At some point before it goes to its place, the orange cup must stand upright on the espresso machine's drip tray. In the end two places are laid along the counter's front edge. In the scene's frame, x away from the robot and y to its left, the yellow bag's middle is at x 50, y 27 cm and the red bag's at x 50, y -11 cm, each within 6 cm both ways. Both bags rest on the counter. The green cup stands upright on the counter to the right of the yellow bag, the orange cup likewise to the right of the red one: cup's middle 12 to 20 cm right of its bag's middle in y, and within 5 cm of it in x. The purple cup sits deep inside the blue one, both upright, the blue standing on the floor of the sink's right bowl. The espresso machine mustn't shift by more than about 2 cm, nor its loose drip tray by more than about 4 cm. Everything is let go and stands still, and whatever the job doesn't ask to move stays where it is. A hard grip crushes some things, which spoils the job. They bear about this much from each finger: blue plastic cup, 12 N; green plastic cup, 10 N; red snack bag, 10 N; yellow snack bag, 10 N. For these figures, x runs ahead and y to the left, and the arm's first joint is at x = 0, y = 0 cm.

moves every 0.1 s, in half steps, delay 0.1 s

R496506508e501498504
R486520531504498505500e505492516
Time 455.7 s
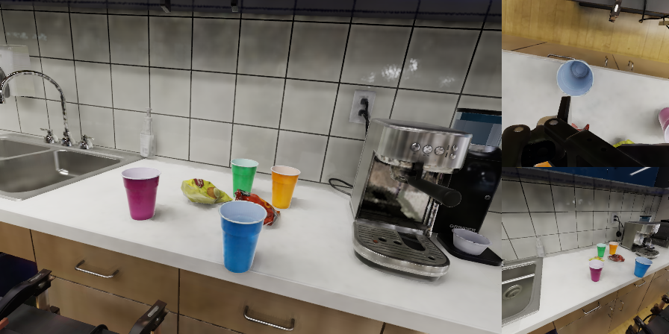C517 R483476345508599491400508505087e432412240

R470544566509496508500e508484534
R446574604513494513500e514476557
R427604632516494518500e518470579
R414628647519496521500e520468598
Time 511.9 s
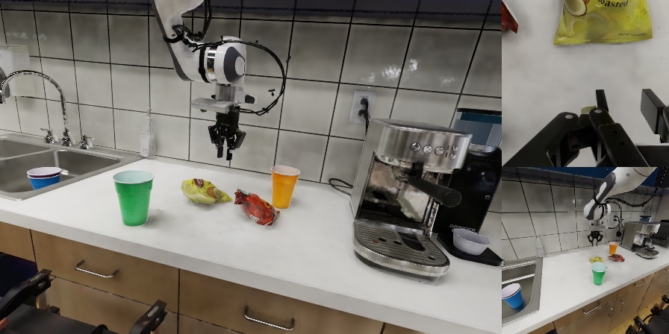C517 R485552448499600500416499555034e456443340

R504506502
R504500502
R504498499
R503498498
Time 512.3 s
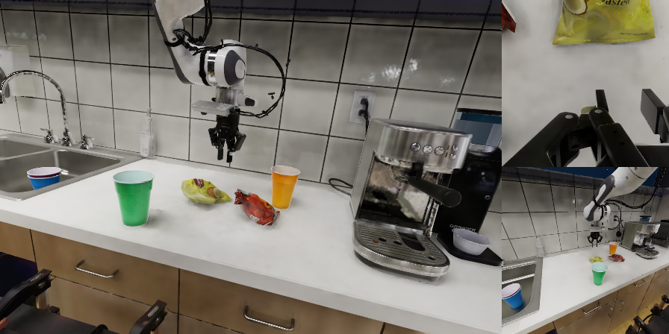C517 R485553449499600500416500555034e456444341

hold
hold
hold
hold
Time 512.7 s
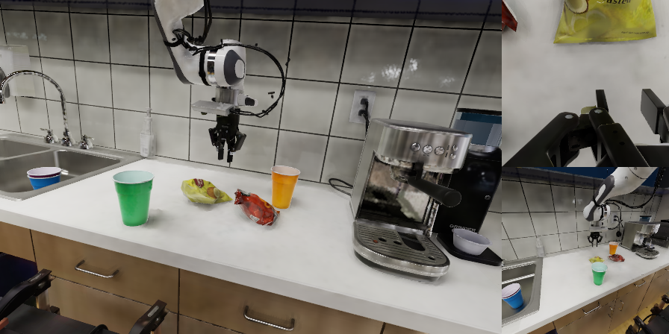C517 R486553449500600500417500555034e456444341

R498528497500500500536
R498558497500500500536
R498556497500500500533
R498574501502500499525
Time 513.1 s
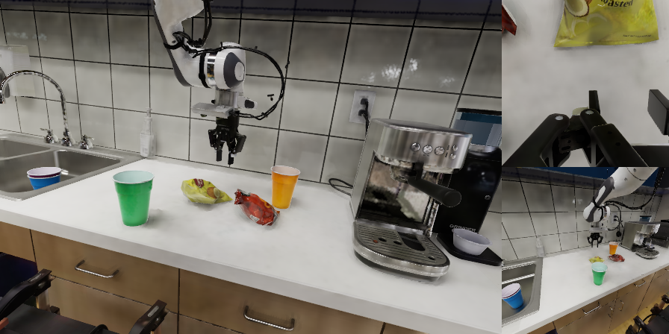C517 R485556448500600498417501556050e456445342

R499584506504498499516
R500568507504498499507
R500566507
R502560509
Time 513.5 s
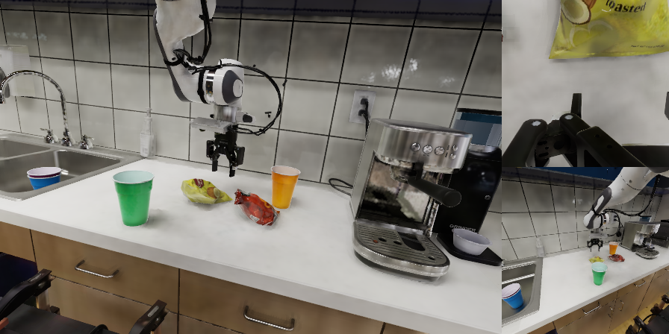C517 R485568447499600497417501556070e457450344

R498556504
R493554498
R485542484
R476530468
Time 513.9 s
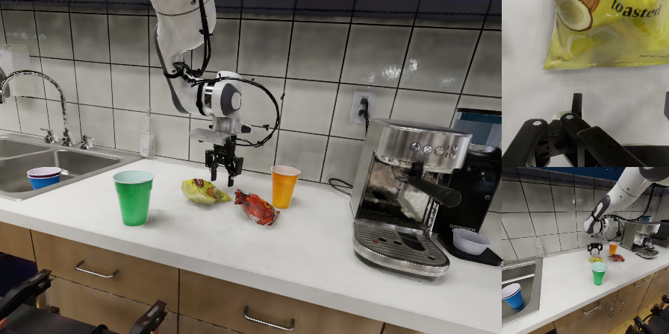C517 R484575446499600498417501555070e457453346

R474516460504508499500
R475504454504514499500
R480492455504524499500
R485486454504530499500
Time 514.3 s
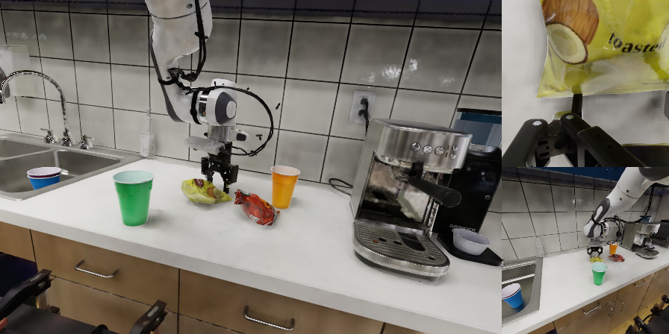C517 R481580443500600498419501559070e456452346

R486486455504534499500
R486488455503534500500
R484488457503534500500
R484490459504536502500
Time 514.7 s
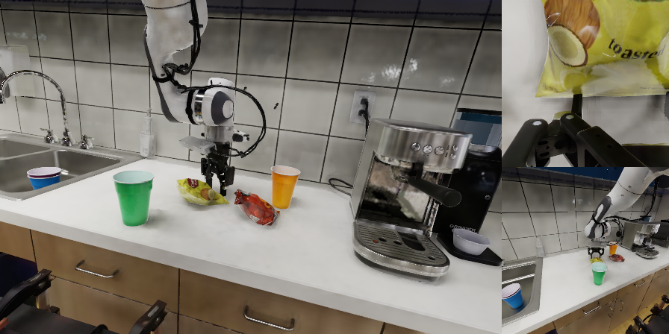C517 R481580438501600498430502571070e454449344

R482490461506536501500
R481490462506536501500
R478490461504536502500
R475488461504536502500
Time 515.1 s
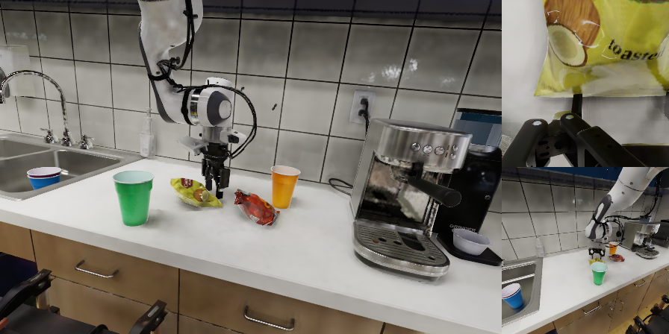C517 R479580434500600498444502583070e452446343

R476488463504536502500
R476488463504536499500
R475488464504536499500
R473490465504536499500
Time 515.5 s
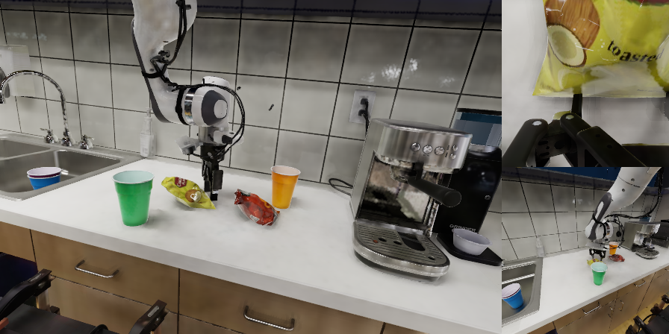C517 R477579431500600498460502592070e450443342

R469490466504536502500
R469490466504536502500
R470490468504534502500
R471490469506534501500
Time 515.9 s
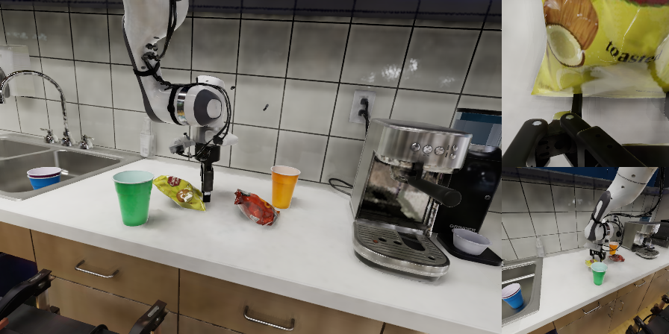C517 R474579427500600498480502598070e446441341

R460490475506526501500
R450490481506518501500
R427490490504510502500
R411490496504506502500
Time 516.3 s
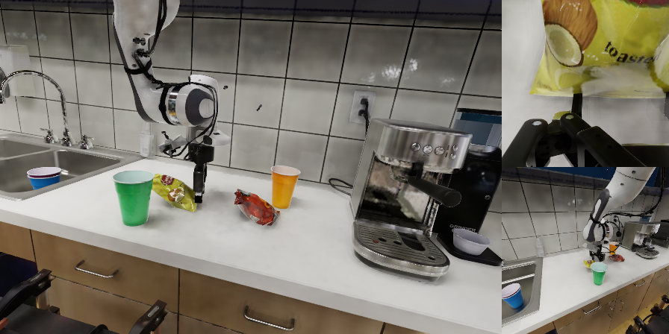C517 R469579426500600498490502599070e443439340

R429490496
R425490497504496502500
R423490499504492502500
R440492498504492502500
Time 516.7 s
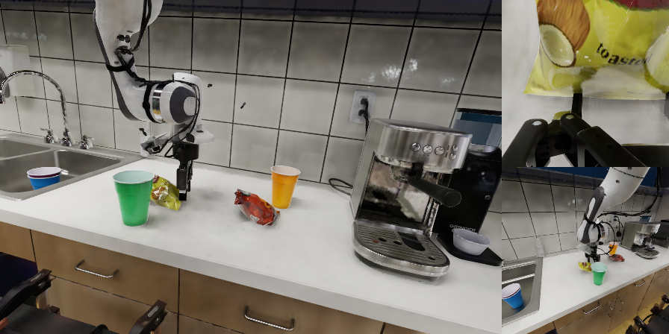C517 R458579427500600498490502600070e439439340

R429492496504486502500
R419492497504480502500
R435492494504484502500
R429492489504478502500
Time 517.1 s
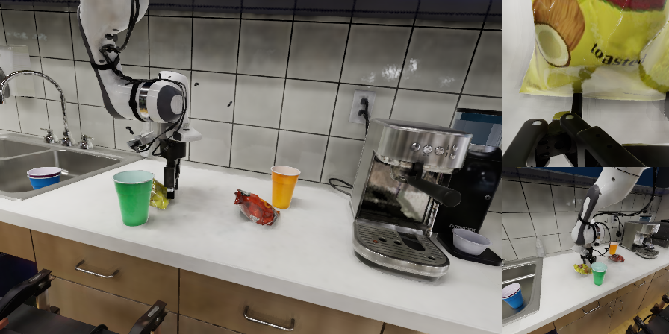C517 R448579428500600498485502599070e435439340

R422492484503474500500
R439492484503478500500
R436490479504474502500
R434490473504472502500
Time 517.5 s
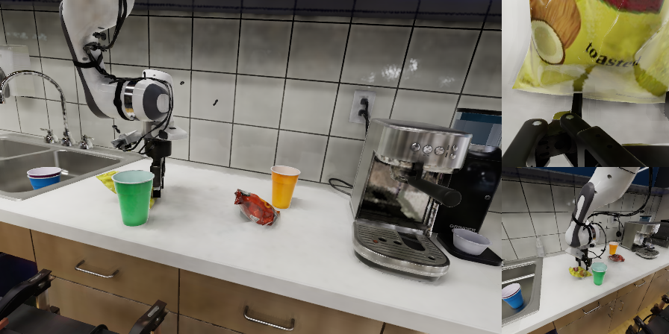C517 R436579428500600498475502597070e431438339

R436490469504466502500
R437490468504464502500
R443490468504460502500
R447490470504460502500
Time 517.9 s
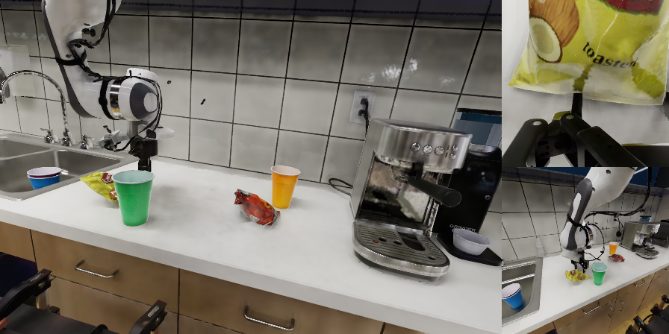C517 R428579426500600498463502593070e429437338

R452490471504458502500
R454490470504458502500
R456490469504458502500
R454490467504458502500
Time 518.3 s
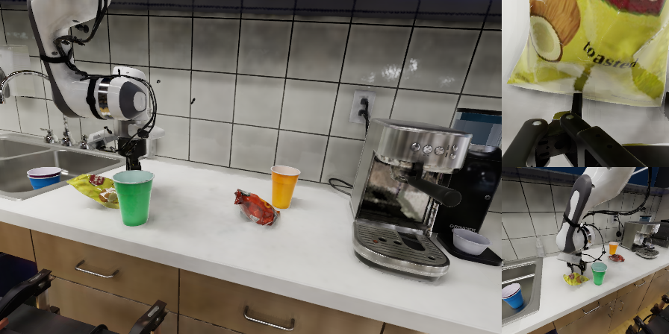C517 R421579423501600498447502585070e427436337

R466488473504468502500
R471488472504470502500
R474488472504472502500
R475488474504472502500
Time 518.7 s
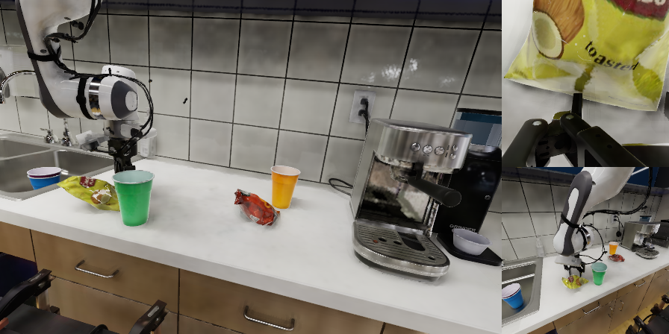C517 R416580421501600498436502577070e426435336

R479488476504476502500
R480488477504478502500
R481488479504478502500
R480488477504478502500
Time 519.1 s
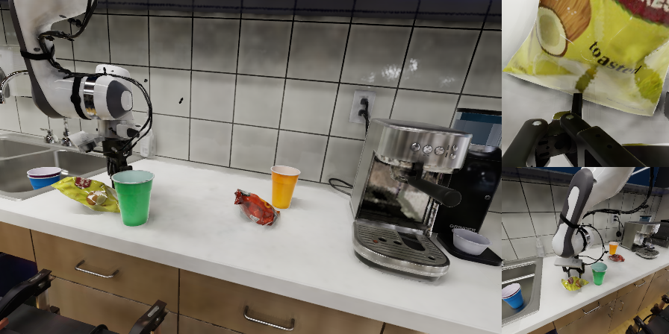C517 R413580419501600498430502571070e426434336

R479488479504478502500
R481488479505480504500
R487488483505484504500
R491488485504488502500
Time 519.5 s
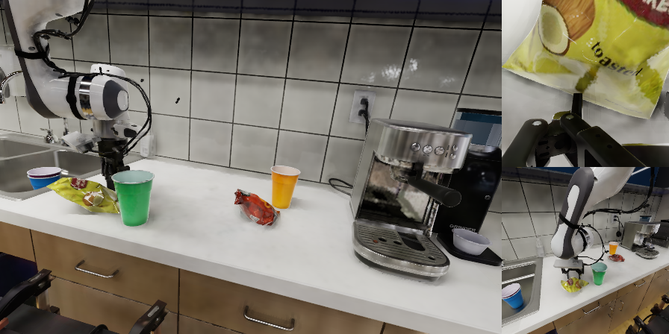C517 R411580417501600498425502566070e426434335

R493488488504490502500
R494488489504492502500
R494488489504492502500
R494488489504492502500
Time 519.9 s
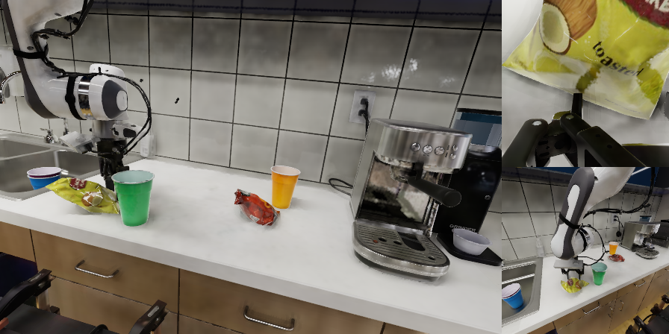C517 R411580417501600498424502565070e426434335

R494488489504494502500
R498490491
R502494496
R504498499
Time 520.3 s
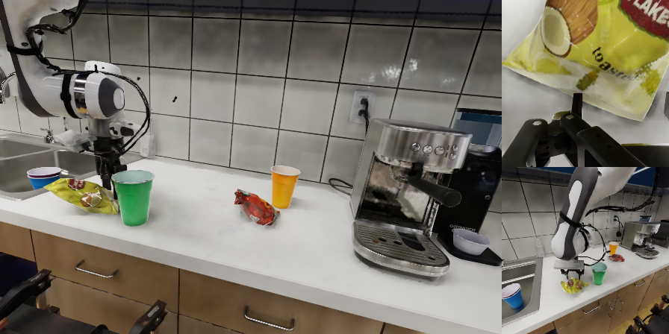C517 R410578416500600500422501563070e426432334

hold
R500502503
R498504504
R497502502
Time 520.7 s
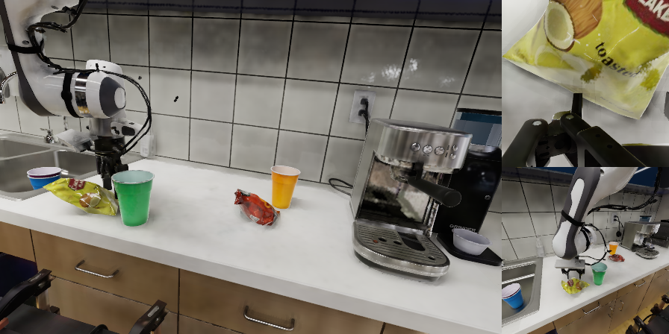C517 R411578415500600500422500562070e427431333

R498502504
R500502503
R500502503
R500502503
R500502503
R511490517
R520478530
R526464538
R531456537
R527442525
R521432517
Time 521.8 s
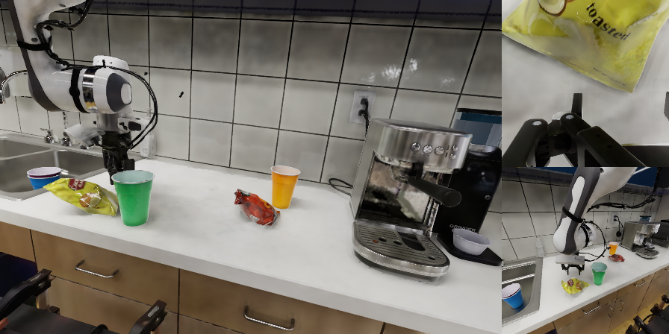C517 R414574421500600502422498563070e429431333

R516418511494498499500
R513408507494498499500
R508430501494498499500
R506456495493500500500
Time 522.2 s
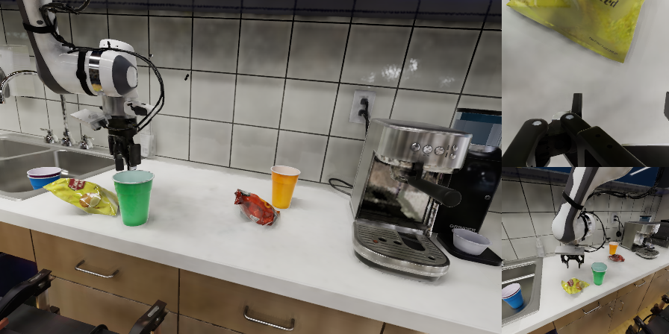C517 R416563424500600503422498563070e430428330

R503480490493500500500
R501494489493500500500
R500498490493500500500
R500498490493500500500
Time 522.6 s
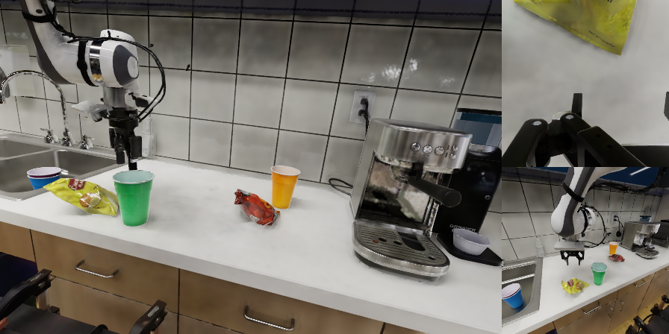C517 R417560424500600502422499563070e430426328

R501496494
R499496498
R498496501
hold
